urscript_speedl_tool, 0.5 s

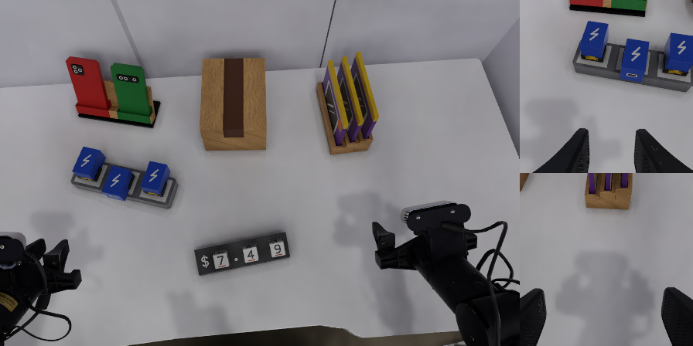R 228 634 165, -14 72 68, 98 1 19, 79. L -323 631 128, 2 70 71, 100 0 -4, 29. Camera 799, 0 93 37, 100 0 0

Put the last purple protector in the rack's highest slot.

halt
